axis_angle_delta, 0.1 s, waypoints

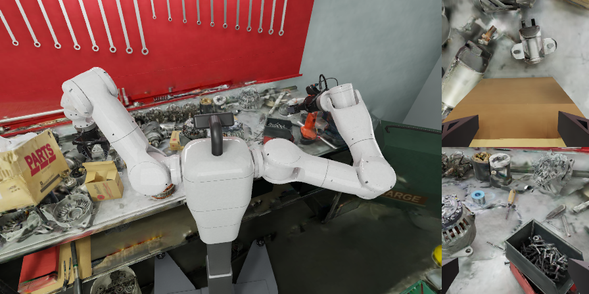R 365 -413 349, 76 32 -56, 39 -92 0, 80. L 311 493 205, 1 2 -100, 1 -100 -2, 68. Camera -577 62 958, 76 -10 -65, -13 -99 0

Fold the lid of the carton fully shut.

left position: -1.4 0.1 -1.6; rotation: 0.18 0.89 0.41 1.3; gripper: 6.8
